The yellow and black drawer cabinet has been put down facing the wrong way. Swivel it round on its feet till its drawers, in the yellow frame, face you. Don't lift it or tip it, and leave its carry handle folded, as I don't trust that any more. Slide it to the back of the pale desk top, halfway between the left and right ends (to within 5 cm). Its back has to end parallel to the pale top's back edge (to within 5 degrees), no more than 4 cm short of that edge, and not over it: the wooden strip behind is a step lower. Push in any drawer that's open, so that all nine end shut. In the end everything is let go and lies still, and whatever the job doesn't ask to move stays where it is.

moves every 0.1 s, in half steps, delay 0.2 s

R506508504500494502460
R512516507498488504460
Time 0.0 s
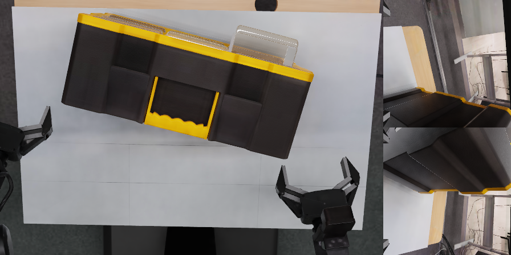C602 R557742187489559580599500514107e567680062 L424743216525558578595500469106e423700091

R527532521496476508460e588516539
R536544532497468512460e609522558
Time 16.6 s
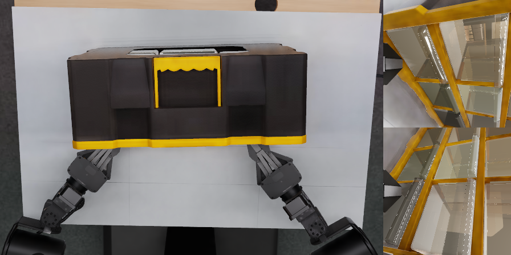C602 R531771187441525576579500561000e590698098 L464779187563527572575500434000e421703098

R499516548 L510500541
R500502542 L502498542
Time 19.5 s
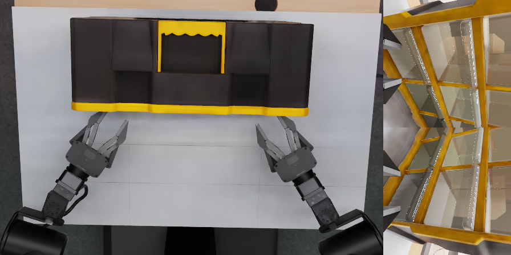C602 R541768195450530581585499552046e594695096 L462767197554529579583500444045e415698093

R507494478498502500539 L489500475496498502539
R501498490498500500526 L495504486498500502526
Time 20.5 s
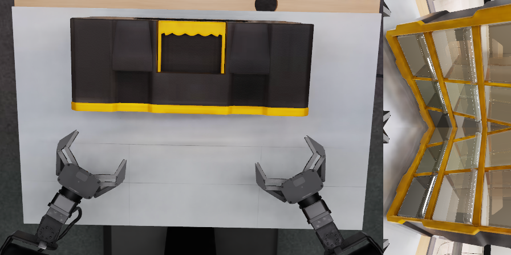C602 R544765187453532582587500549107e597689090 L458765189551533580584500446106e413692085

hold
hold
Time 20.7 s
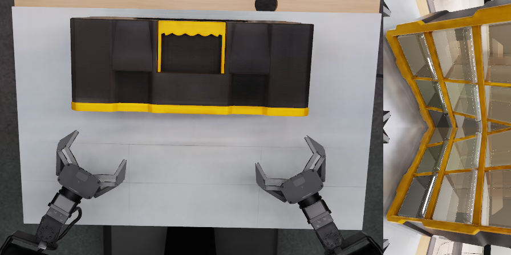C602 R544765187453532582587500549107e597689090 L458765188551533580584500446106e413692085

hold
hold
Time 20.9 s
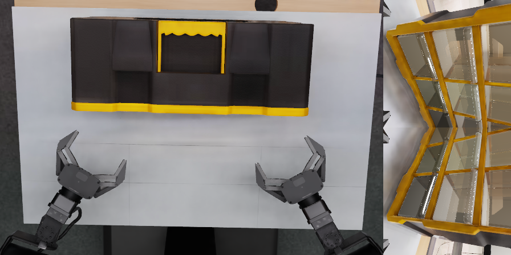C602 R544765187453532582587500549107e597689090 L458765188551533580584500446106e413692085

hold
hold
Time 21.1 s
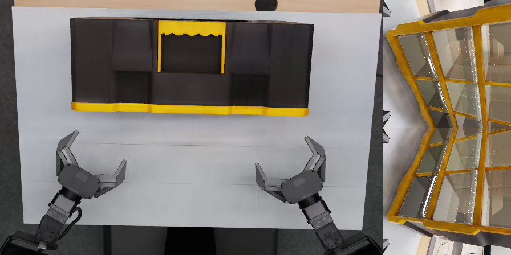C602 R544765187453532582587500549107e597689090 L458766188551533580584500446106e413692085

hold
hold
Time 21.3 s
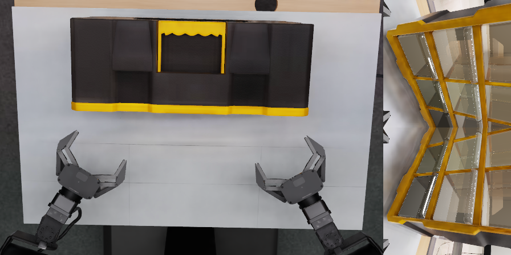C602 R544765187453532582587500549107e597689090 L458766188551533580584500446106e413692085

hold
hold
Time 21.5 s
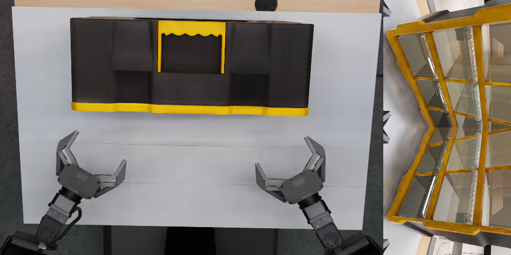C602 R544765187453532582587500549107e597689090 L458766188551533580584500446106e413692085

done
